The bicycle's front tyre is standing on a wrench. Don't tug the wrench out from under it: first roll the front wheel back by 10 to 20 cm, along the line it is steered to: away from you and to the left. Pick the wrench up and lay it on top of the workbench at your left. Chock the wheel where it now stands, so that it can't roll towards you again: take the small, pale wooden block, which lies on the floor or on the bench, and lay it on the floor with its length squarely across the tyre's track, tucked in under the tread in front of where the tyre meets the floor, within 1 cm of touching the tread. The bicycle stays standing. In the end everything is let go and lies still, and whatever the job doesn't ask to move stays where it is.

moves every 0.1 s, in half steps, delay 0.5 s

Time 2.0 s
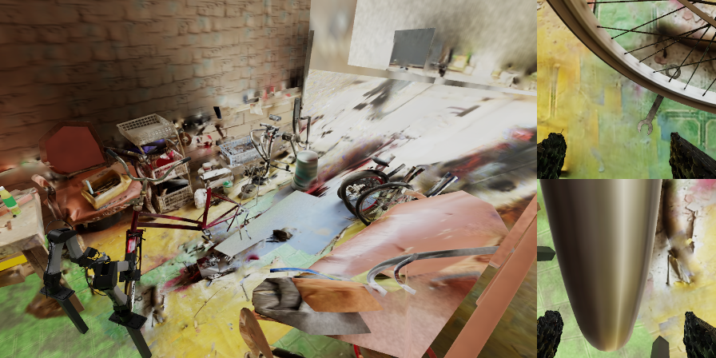C535 R277900528468591526593525526077 L202940573535588532562504421063

R493504496 L497650463497528495500
R493504496 L499632470498522496495
R494502495 L500616472498518496500
R495502496 L502580481499514494500
L501554486498510493500
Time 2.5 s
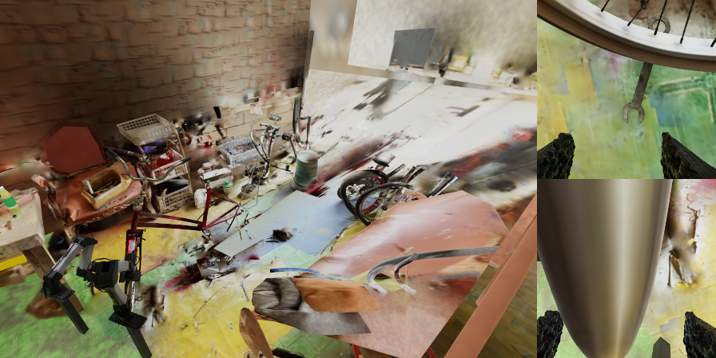C535 R276901529468591527593525527077 L201974565539590522547501412053

L501526486495506493500
L503514484495504493500
L504508480494504495500
L503508477492504494500
L503506477494504495500
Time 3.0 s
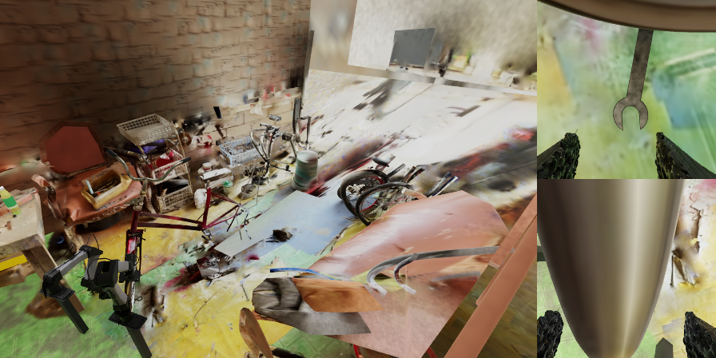C535 R275901529467591526593526527077 L200996563540590520539503408049

L503506477494504495500
L501506480493504496500
L500504487494502498500
L499502494
L499502494
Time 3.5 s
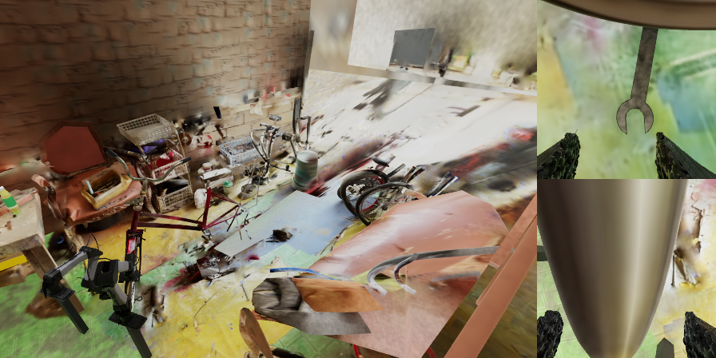C535 R275901529466590526593527527077 L200997563541589520539503408049

L499502494
L498502496
hold
hold
hold
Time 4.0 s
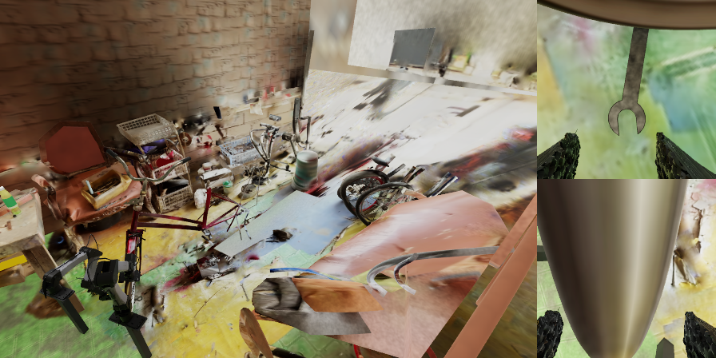C535 R275901529466590526593527527077 L201997562543588518538501407049

hold
hold
R498504499500500500495
R495510496501498498495
R492514494501498498490
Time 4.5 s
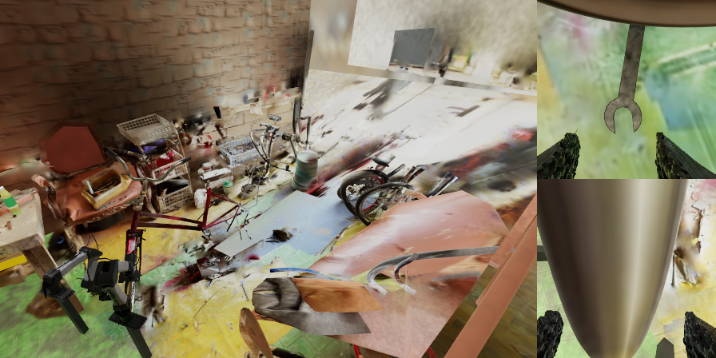C535 R275901529466590526593527527077 L200997561543589517538500407049

R493512496501498498490
R496504502503500500490
R499498507503502500490
R501498506503502500490
R501498506503502500490
R501498506501500498490
